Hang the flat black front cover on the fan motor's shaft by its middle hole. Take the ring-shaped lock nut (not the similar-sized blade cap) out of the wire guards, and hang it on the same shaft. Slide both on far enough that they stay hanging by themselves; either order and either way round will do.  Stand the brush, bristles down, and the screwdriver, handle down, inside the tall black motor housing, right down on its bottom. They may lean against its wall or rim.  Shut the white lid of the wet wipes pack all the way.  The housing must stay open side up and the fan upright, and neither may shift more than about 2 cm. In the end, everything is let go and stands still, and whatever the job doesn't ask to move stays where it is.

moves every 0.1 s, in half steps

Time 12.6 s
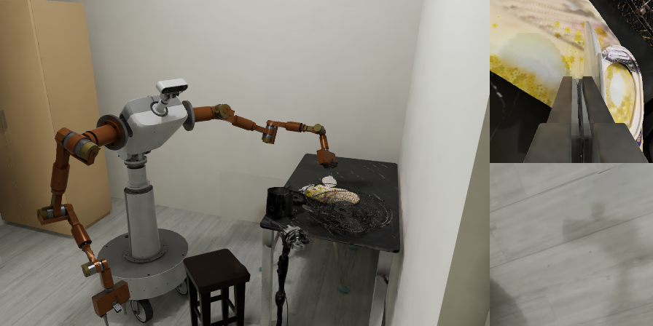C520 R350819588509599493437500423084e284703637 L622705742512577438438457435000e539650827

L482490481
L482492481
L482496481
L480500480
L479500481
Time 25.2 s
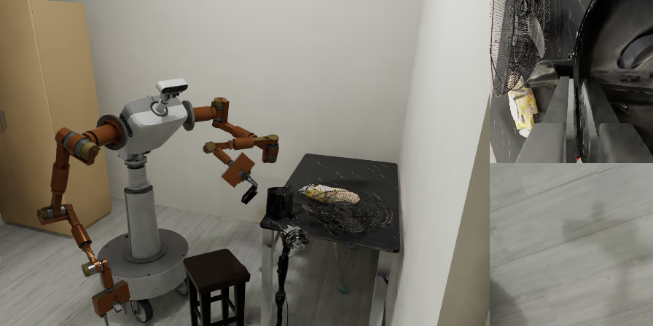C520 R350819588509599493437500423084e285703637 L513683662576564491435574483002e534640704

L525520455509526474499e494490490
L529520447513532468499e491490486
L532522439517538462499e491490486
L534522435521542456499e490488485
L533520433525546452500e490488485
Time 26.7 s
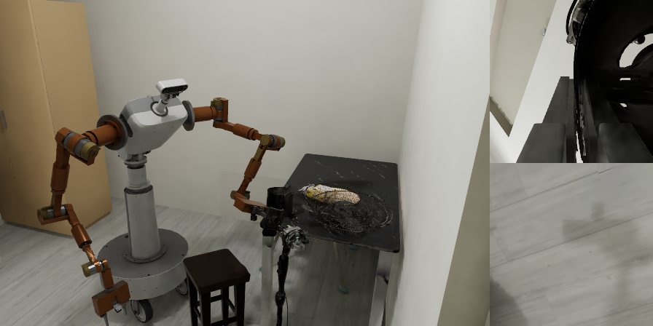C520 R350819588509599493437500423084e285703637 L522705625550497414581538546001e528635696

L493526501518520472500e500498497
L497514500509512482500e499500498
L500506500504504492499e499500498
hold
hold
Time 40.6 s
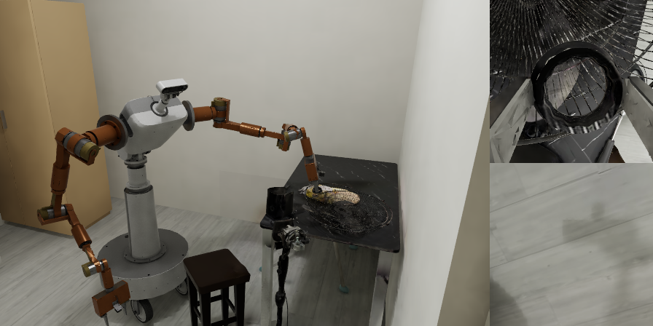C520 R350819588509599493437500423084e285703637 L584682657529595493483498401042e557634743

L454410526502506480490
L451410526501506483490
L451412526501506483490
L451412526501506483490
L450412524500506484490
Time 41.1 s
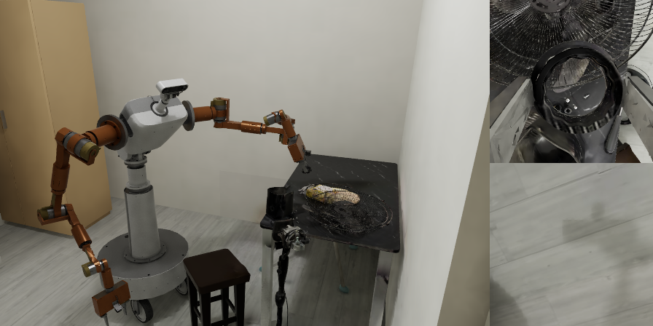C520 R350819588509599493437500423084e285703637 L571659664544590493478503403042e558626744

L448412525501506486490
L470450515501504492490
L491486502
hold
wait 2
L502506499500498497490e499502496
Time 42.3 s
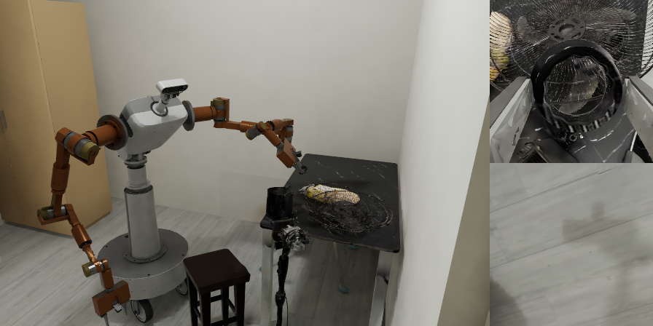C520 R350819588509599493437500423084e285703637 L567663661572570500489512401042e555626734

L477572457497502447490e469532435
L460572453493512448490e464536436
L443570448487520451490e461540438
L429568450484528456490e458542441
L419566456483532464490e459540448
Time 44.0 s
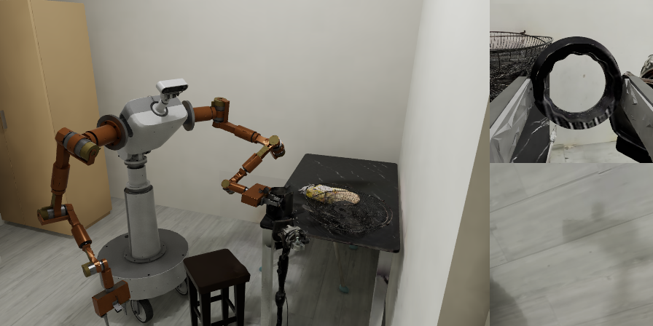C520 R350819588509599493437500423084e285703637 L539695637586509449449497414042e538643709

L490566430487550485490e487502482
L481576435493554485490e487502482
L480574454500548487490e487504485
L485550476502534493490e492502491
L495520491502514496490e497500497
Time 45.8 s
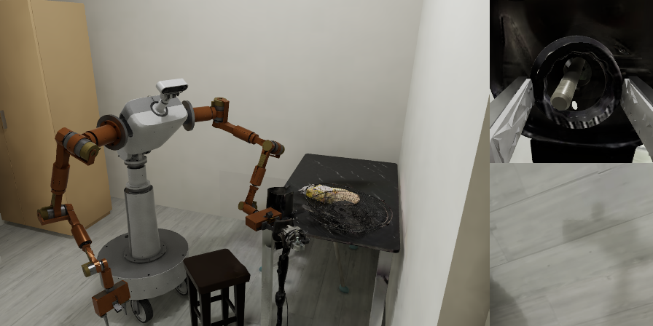C520 R350819588509599493437500423084e285703637 L538714614560499420420501440047e531645702

L500500500498500501519
L500500500501500502508
hold
hold
hold
L491480511
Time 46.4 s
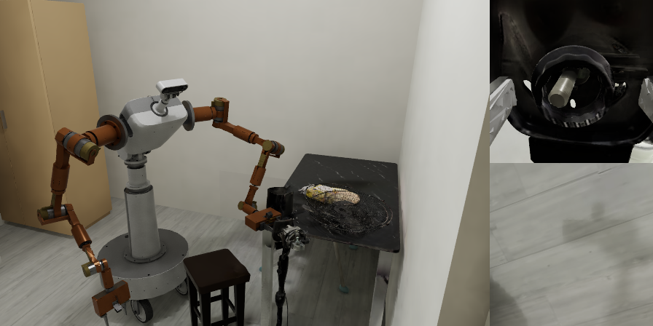C520 R350819588509599493437500423084e285703637 L538714615560500420420500440061e532643702

L483462520
L481434521512500498500e540456529
L480414522523498496500e547426528
L492442512513498500500
L498482501
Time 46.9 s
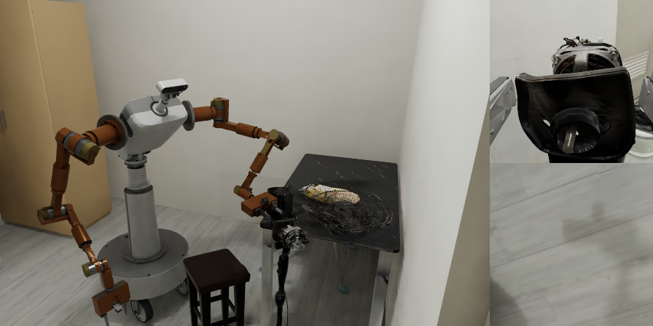C520 R350819588509599493437500423084e285703637 L534699619560506421420507440061e539632706

hold
hold
L494460502512498498460
L487418506523498496460
L487394500521498498476
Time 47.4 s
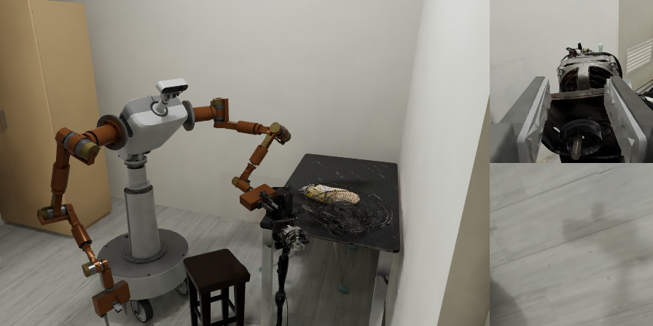C520 R350819588509599493437500423084e285703637 L532690620562515423421515440024e540622707

L490398498523496499493
L493438495513498500500
L497478497e505488506
Le504508505
hold
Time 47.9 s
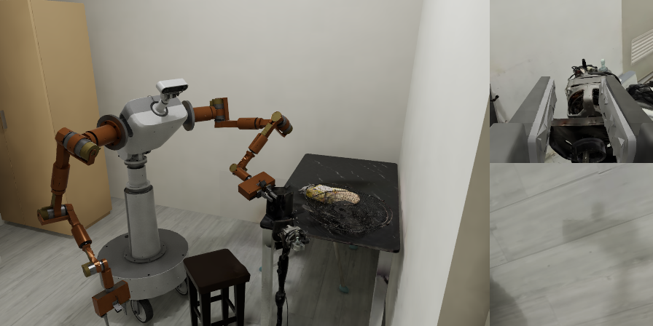C520 R350819588509599493437500423084e285703637 L531680620563521425422520441020e541611708

hold
hold
L504500499e500502500
L519502495503494497500e501508502
L536502490507486496500e501516502
L552504490512478498500e503522503
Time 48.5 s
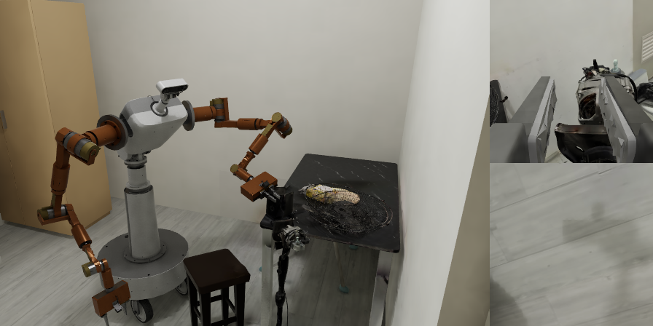C520 R350819588509599493437500423084e285703637 L536679618568522430427524436020e542613708

L564506493516472500500e502528506
L574514498521468503500e504532507
L580524505525466508500e505536509
L582532517527464517500e506540513
L576544528530464527500e506542516
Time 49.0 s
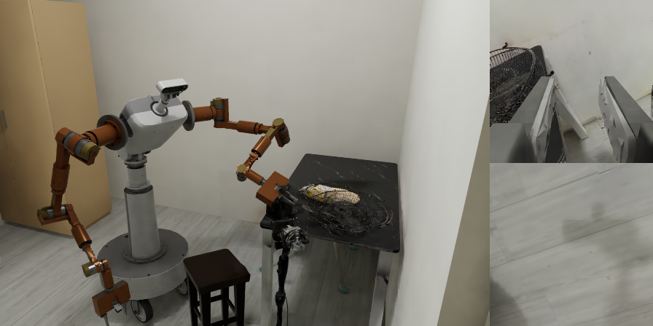C520 R350819588509599493437500423084e285703637 L557685620582541461446535424020e543622711

L565556537532466535500e506544516
L549568545535470544500e504546517
L531576550531476552500e504548520
L513578547525480557500e505546522
L496576545520484561500e502546521
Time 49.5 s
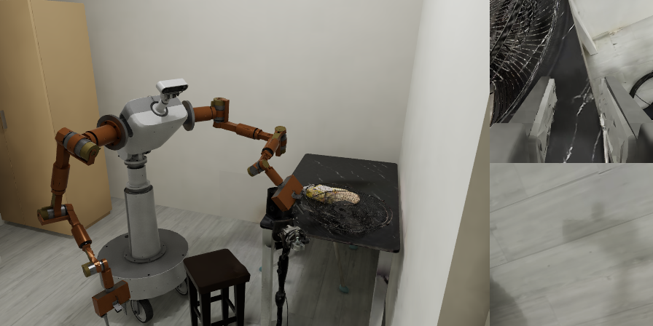C520 R350819588509599493437500423084e285703637 L566703632558581496447534422020e544633716

L481570540514490564500e502544521
L472562532509494560500e501540520
L467550523504496557500e500536518
L466538516500496550500e500532516
L471526509497498539500e499526514
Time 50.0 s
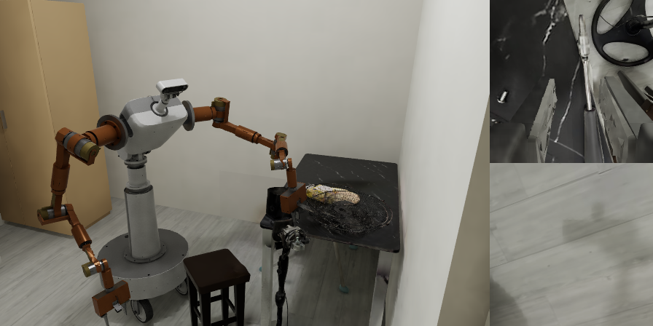C520 R350819588509599493437500423084e285703637 L558716638511599502439508421020e545642720

L475518505496500529500e500518513
L487510503497498518500e501510507
L496504501498498507500e501504504
hold
hold
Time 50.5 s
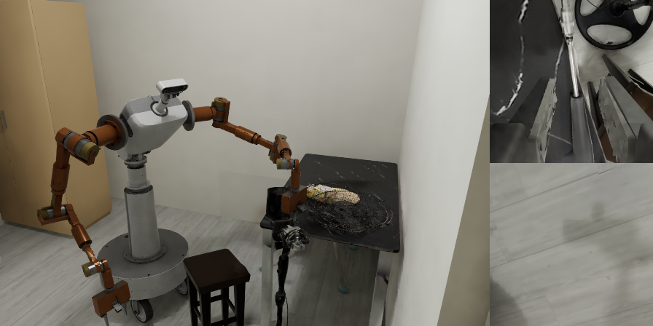C520 R350819588509599493437500423084e285703637 L556718638500600500439500421020e544645721

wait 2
L502524499e495510497
L506572498500496500500e484530493
L507584502e481536493
L503544503e489520496
L500510500
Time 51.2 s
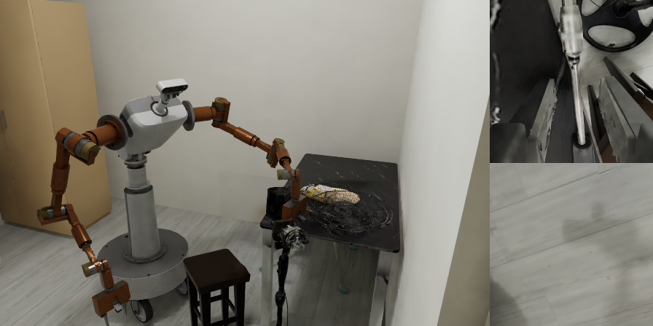C520 R350819588509599493437500423084e285703637 L557731639499600500440500420020e542650721

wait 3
L500502500
hold
L500504500
L500506500
L500506500
L500504500
L500504500
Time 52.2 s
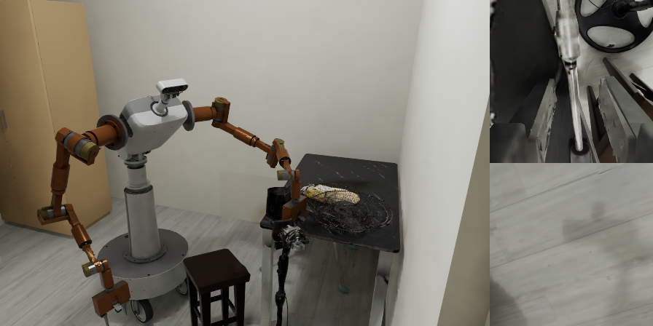C520 R350819588509599493437500423084e285703637 L557731638499600500440499420020e541650720

L500504500
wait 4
L500502500500500500480
L500502500500500500480
hold
hold
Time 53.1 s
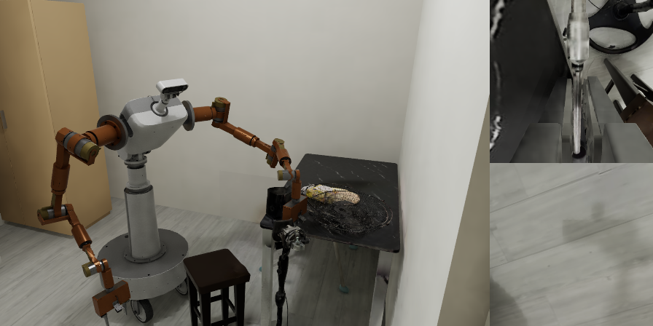C520 R350819588509599493437500422084e285703637 L557732638500600500440500420004e542650721

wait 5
L493478504
L486456509
L481436511491500495497
L481422511481500493497
L482416515474500491497
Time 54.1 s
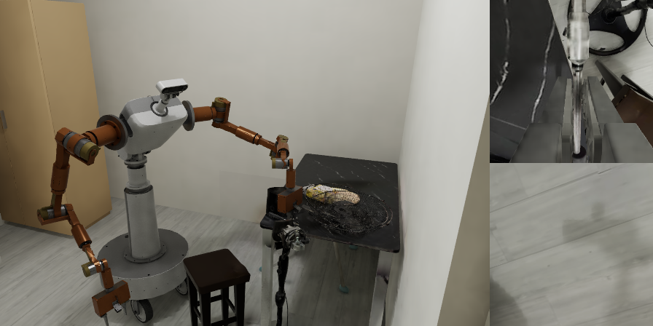C520 R350819588509599493437500423084e285703637 L552717640503600491440494420004e548647731

L482414515468500487497
L479408515468500487497
L479406515470500489497
L478404514473500489497
L476404515474500491497
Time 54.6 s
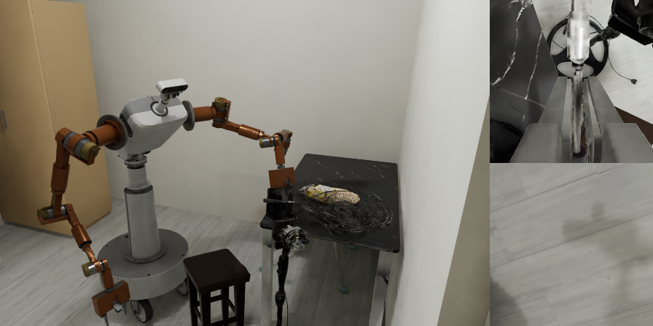C520 R350819588509599493437500423084e285703637 L545693644513592464439479424004e555645749

L475402513475502489497
L478402514477500491497
L476402512478500492497
L476402512478500492497
L487442506488500495497
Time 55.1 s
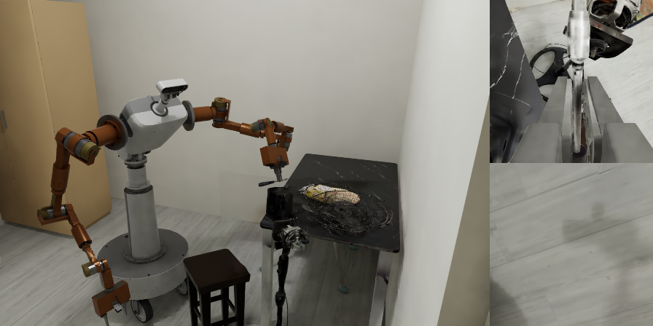C520 R350819588509599493437500423084e285703637 L539668647519582446436469429004e558641757

L498484501
hold
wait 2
L500500497e500500503
L504496492496502498497e501496502
L507492484495502497497e502492506
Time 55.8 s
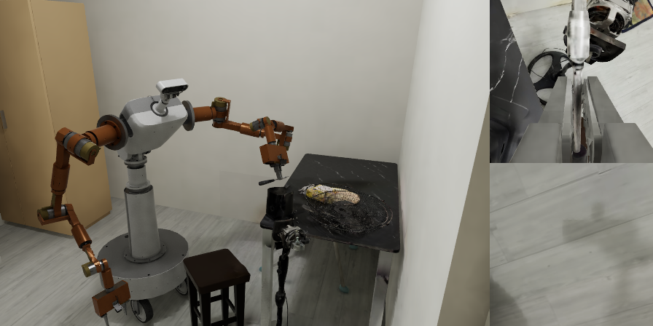C520 R350819588509599493437500423084e285703637 L540667646520581445436468430004e558639757

L512490477492504494497e504486502
L514484467489506493497e505482506
L519480463488506492497e505478506
L522476458485508489497e505476506
L524474454483510489497e506472508
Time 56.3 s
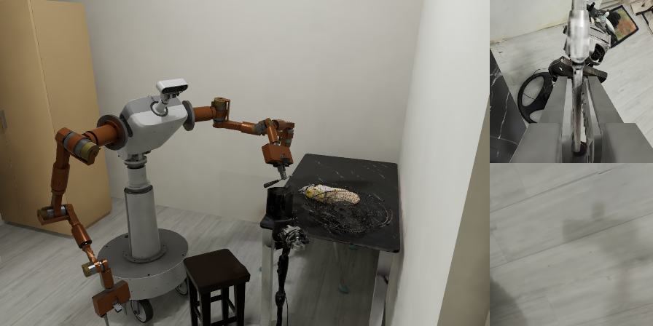C520 R350819588509599493437500423084e285703637 L544662636522572434429466439004e560634758

L524470451481512487497e506470510
L527464451480512483497e506466510
L528462453480514483497e506464510
L529462454482518481497e506464513
L529462457480518480497e506464516
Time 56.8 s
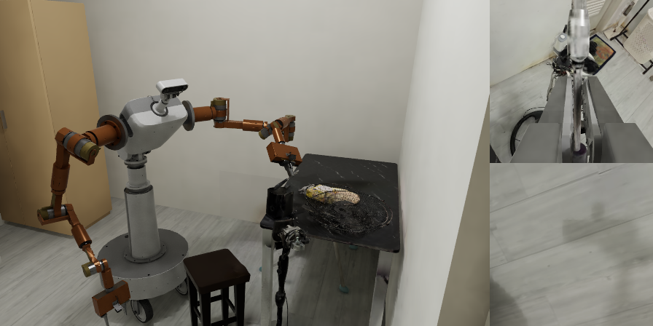C520 R350819588509599493437500423084e285703637 L550653623521555420416468456004e561625761

L525460461479520478497e504462517
L523462468481522477497e504464520
L521464475483524477497e504464520
L517470483483526477497e502464521
L514472491483528477497e502466524
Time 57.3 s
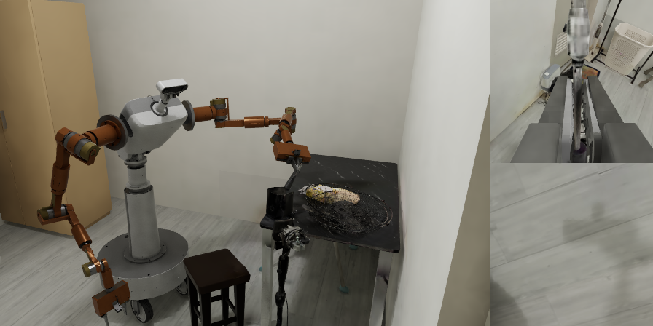C520 R350819588509599493437500423084e285703637 L555645616511537408404481481004e562616767

L510480499486528478498e501468526
L505486509489530478498e501470526
L500494518490532479498e499472527
L498502528492532481498e499476527
L495510538495532481498e499476527
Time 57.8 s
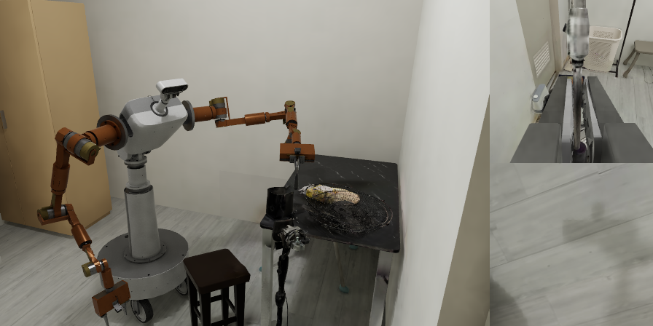C520 R350819588509599493437500423084e285703637 L555644621489528405401500512004e562609774

L492512546496532485498e499478527
L488518554497532487498e498482528
L486524561499532490498e498484528
L484528568501532492497e498488525
L484530574501532492497e498490525
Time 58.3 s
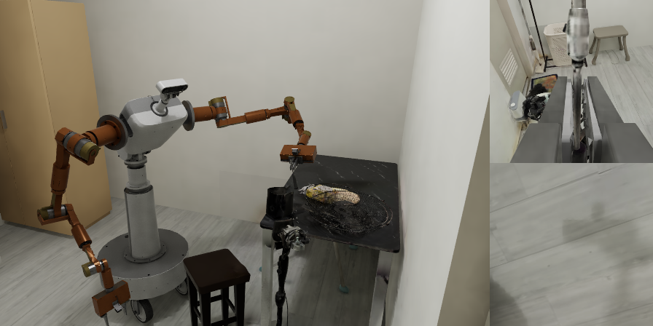C520 R350819588509599493437500423084e285703637 L550650637463529412409510541004e562605781

L483530579502532496497e498492525
L482528581502530499498e498494525
L482528581503526500497e498496523
L482526578503524500497e498498523
L482522575501524502497e498500520
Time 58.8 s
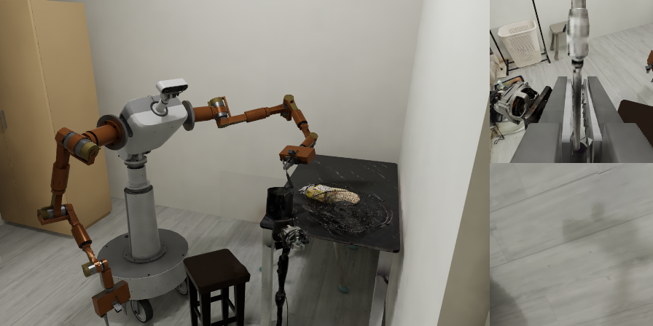C520 R350819588509599493437500423084e285703637 L545657658442531425423510563004e561603787

L484520571503522503497e497500515
L486518567504520505497e499500514
L487514558504516505497e498500513
L489512549503514503498e499502511
L491506539500512503497e499502508
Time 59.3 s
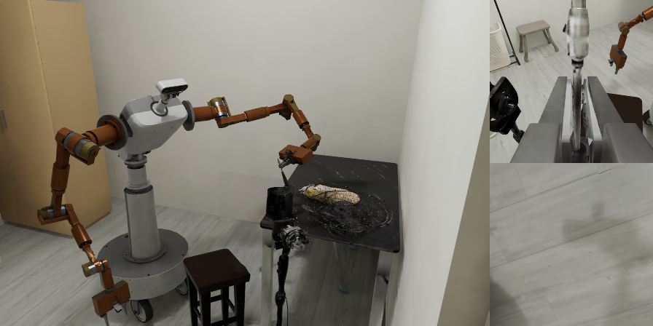C520 R350819588509599493437500423084e285703637 L541661674429531436434506575004e561603790

L495506528500508503498e500500506
L497504515e500500506
L500502506e500500503
hold
hold
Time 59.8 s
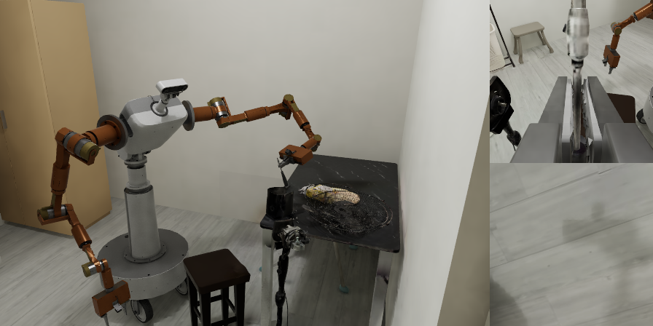C520 R350819588509599493437500423084e285703637 L541662676428531438436505577004e561604790

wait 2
L501516502e502502490
L506554500501500502497e507510471
L506600500502502506497e512524443
L502634506501502507497e513540426
L495644509e511552426
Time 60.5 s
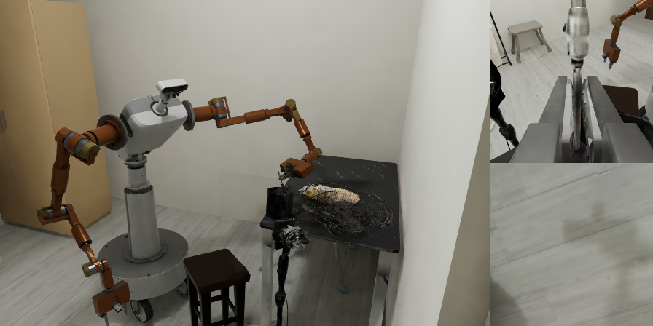C520 R350819588509599493437500423084e285703637 L542683677427528438437505577004e563609780

L490628513500500503497e505552438
L491586511e502538459
L494538505e500516484
L497508500
hold
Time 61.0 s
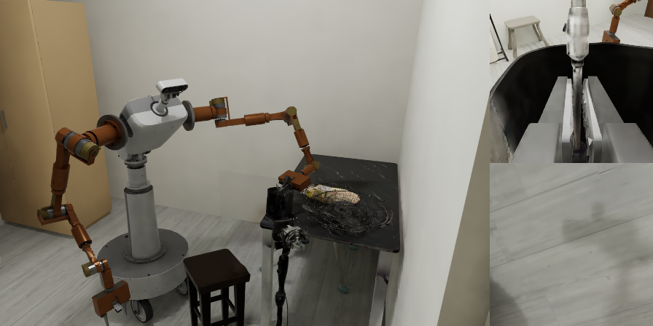C520 R350819588509599493437500423084e285703637 L541698679426527438437504577004e563616771

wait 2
L500502500
L500506500
L500506500
L498504501
L500504500
L500506500
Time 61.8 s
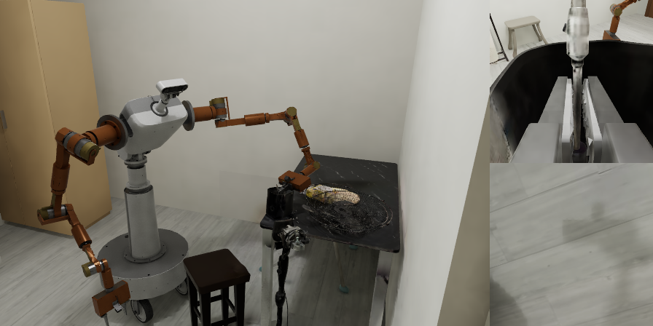C520 R350819588509599493437500423084e285703637 L541699678426527438437504577004e563616771

L500506500
L500504500
hold
hold
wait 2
L500502500500498500527
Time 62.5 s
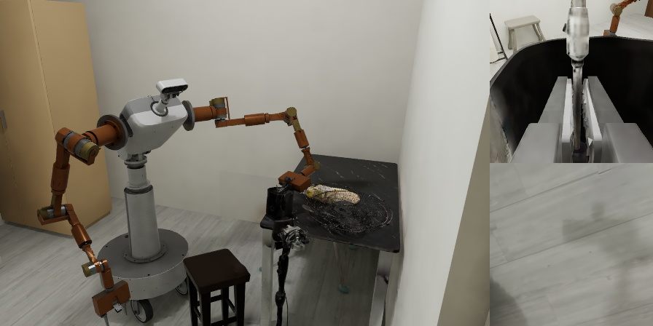C520 R350819588509599493437500423084e285703637 L541699678426527438437504577010e563616771

L500502500500498500527
L500500500500500500513
hold
hold
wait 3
L507480505
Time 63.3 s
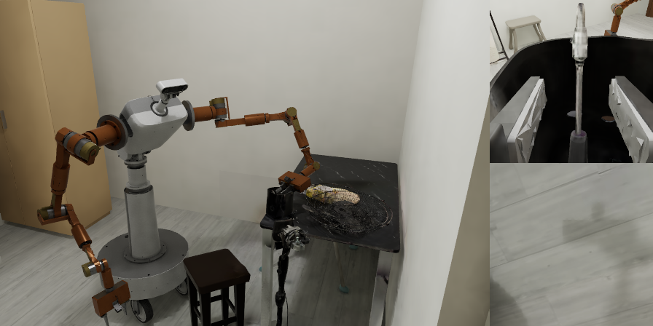C520 R350819588509599493437500423084e285703637 L541698678427527438436504577030e563616772

L516458510
L515430496502492493500
L507412484505484488500
L497402466502484487500
L491408455501488489500
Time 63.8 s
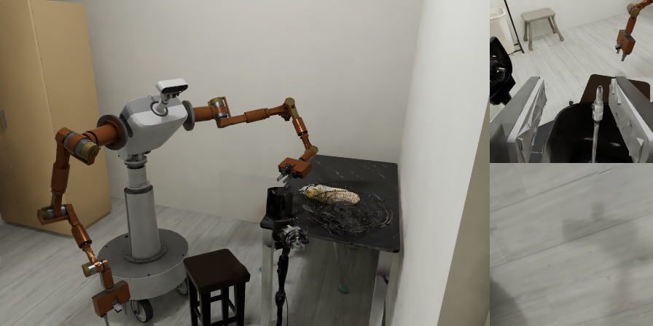C520 R350819588509599493437500423084e285703637 L543679675435535432429506571030e562607787

L494444471500494494500
L498482491
hold
hold
hold
L503500497497498500500e500506506
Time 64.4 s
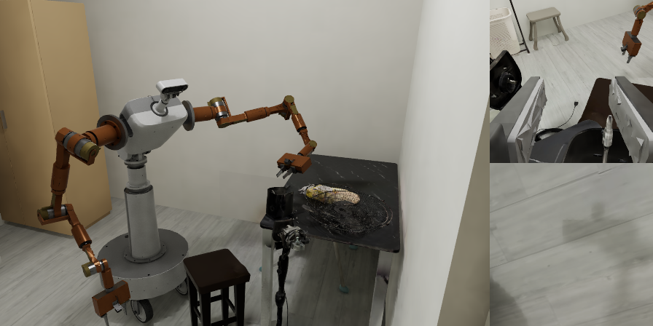C520 R350819588509599493437500423084e285703637 L542674672437536431428507569030e561605790

L508498485492492499500e499514511
L518496475485484497500e497526518
L530496467481476495500e493538529
L545496467479468494500e489546540
L562500477481462493500e484550550
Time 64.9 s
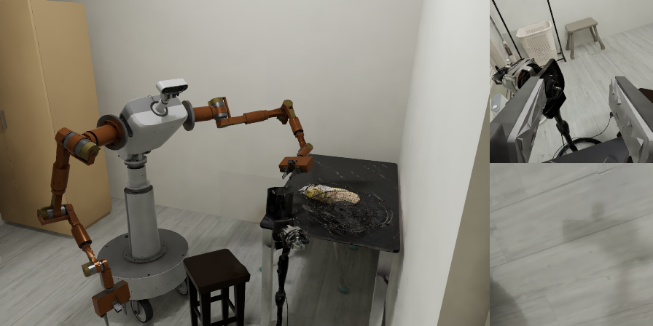C520 R350819588509599493437500423084e285703637 L551673664455526415416521551030e559613798

L579506494482456491500e478550561
L594516515491450489500e471546571
L601528543501448489500e463538581
L602538571508448488500e457528586
L596548595518452490500e451516588
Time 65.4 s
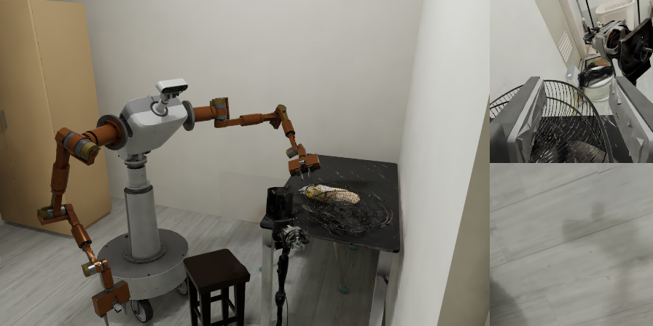C520 R350819588509599493437500423084e285703637 L576678674500527404406534509030e551623817

L580554616528458492500e447502586
L562550629533464490500e445488583
L537550637539472493500e445474578
L513546636540480498500e447462568
L496538629540490498500e452456558
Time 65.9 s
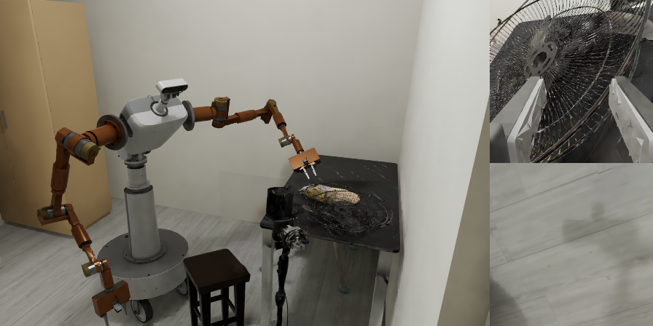C520 R350819588509599493437500423084e285703637 L588690707527554421409541497030e537618836

L480532616538496502500e455458549
L469516597532498504500e460458539
L469512578527502501500e469460529
L475508555520502502500e479470518
L485504531511502501500e488482510
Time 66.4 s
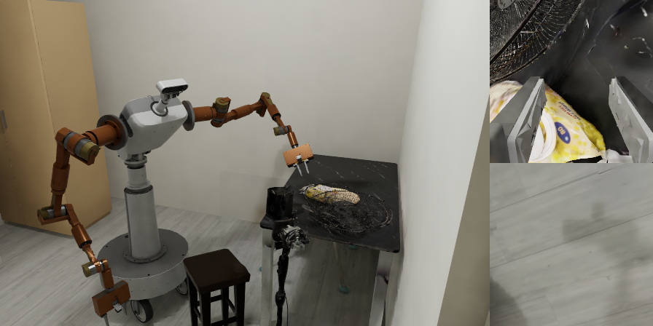C520 R350819588509599493437500423084e285703637 L581693728526572436408539507030e529609845

L493502511e495492504
L500500503
hold
hold
hold
L499510508504500502500e503498497
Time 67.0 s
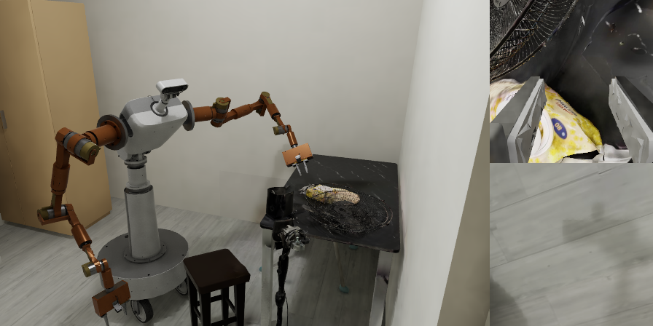C520 R350819588509599493437500423084e285703637 L581694729526573437408539508030e529608845

L495536531519504505500e509494492
L485566560536512509500e516490484
L469584581546520514500e522490479
L451586591548524520500e525490477
L437574593545526525500e523494475
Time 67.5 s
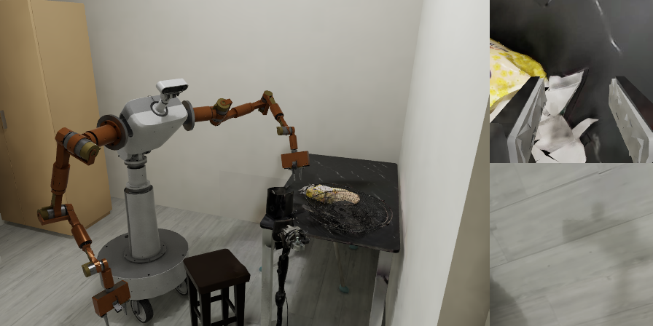C520 R350819588509599493437500423084e285703637 L573711747508593464409521535030e533606841

L430560585539526527500e520498478
L438540566529522525500e519502482
L458522540517514517500e511504488
L483508517506506508500e505502496
L497502503
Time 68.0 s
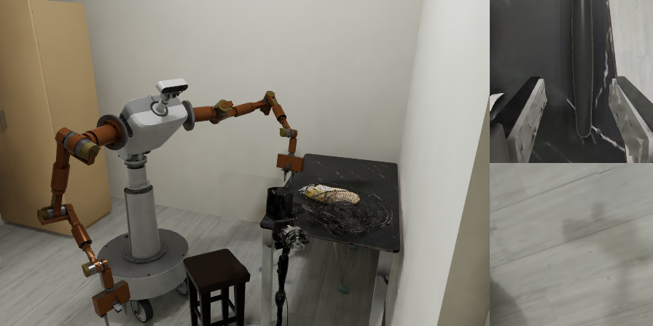C520 R350819588509599493437500423084e285703637 L562718759490598482413500549030e536606838

hold
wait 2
L494526492e509512492
L480570483e522532476
L472580482e523536475
L482542491e512520487
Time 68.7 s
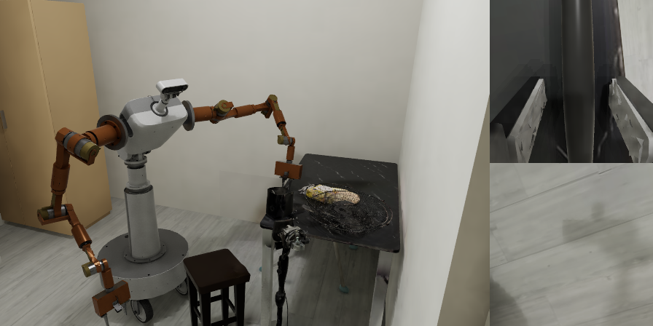C520 R350819588509599493437500423084e285703637 L559730756489598482413500549030e540611834

L496510498
hold
hold
hold
L500500500500500500470
L500500500500500500470
